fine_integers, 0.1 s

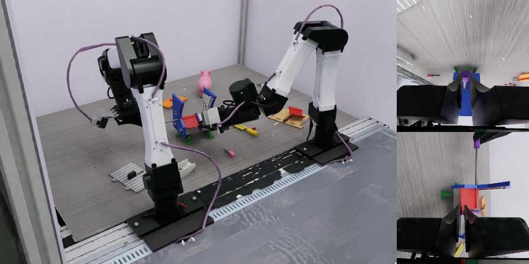R 233 29 86, 68 64 -37, 54 -10 84, 6. L 331 181 86, -5 -21 -98, 99 -15 -1, 13. Camera -726 720 745, 71 -50 -50, -58 -82 0
23254,2911,8586,14514,19607,16354,636,33081,18088,8627,22764,19523,-2616,1349

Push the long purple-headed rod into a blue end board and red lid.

23323,2858,8589,14479,19507,16292,3380,33191,18164,8695,22720,19499,-2492,0
